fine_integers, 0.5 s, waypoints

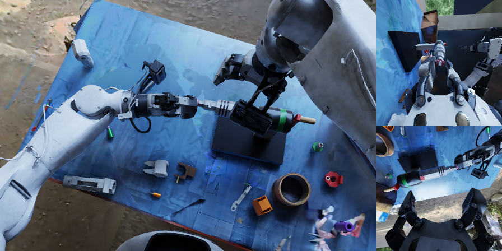R 515 -82 273, -6 21 -98, 24 95 19, 119. L 515 22 149, 20 -98 1, -1 1 100, 19. Camera 232 -15 857, 30 5 -95, 17 -98 0
51469,-8197,27280,-3659,-30185,-3092,11941,51527,2230,14913,15564,1504,1612,1924

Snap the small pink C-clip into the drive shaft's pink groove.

51495,-8206,27239,-3671,-30188,-3091,12018,52120,2189,14932,15516,1521,1676,0
